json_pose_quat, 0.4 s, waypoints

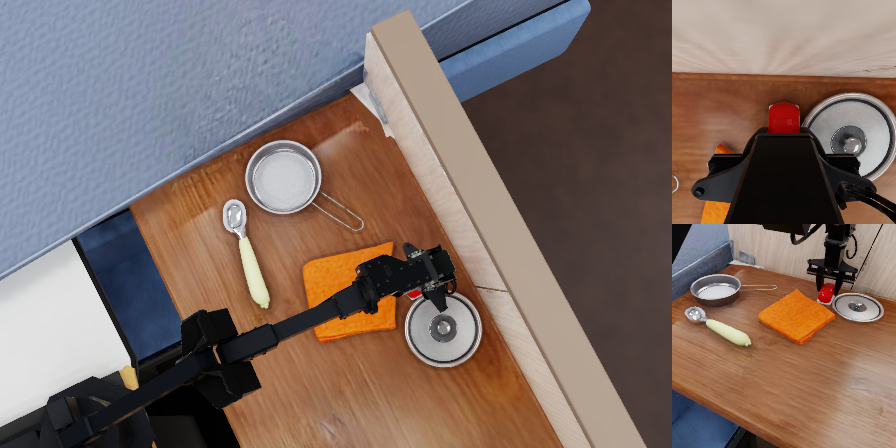R 497 -6 25, 15 1 -99, 5 -100 0, 29. Camera 309 -111 1356, 8 17 -98, 90 -44 0
{"arm": {"position": [0.497, -0.006, 0.025], "rotation": [0.003, -0.997, -0.026, -0.077], "gripper": 0.029}}

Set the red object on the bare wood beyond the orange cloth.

{"arm": {"position": [0.497, -0.004, 0.027], "rotation": [0.009, -0.997, 0.026, -0.079], "gripper": 0.000}}
